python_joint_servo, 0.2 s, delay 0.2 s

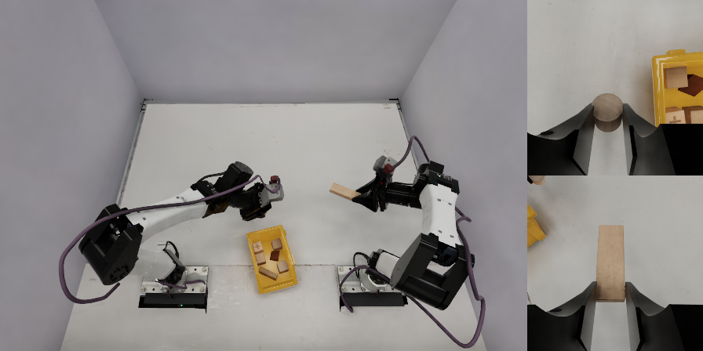R joints -28 67 46 -67 -66 -79, 214 -259 168, 42 81 -41, 87 -49 -8, 30. L joints -45 78 44 -15 25 31, 195 36 104, 13 -70 -70, -99 -17 -1, 29. Camera -169 29 963, 50 0 -87, 0 -100 0
right.servo_j([-0.489, 1.177, 0.806, -1.168, -1.147, -1.386])
right.gripper.move(0.030)
left.servo_j([-0.778, 1.355, 0.770, -0.268, 0.434, 0.534])
left.gripper.move(0.029)

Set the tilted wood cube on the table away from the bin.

right.gripper.move(0.000)
left.servo_j([-0.540, 1.645, 0.608, 0.541, 0.939, 0.494])
left.gripper.move(0.000)
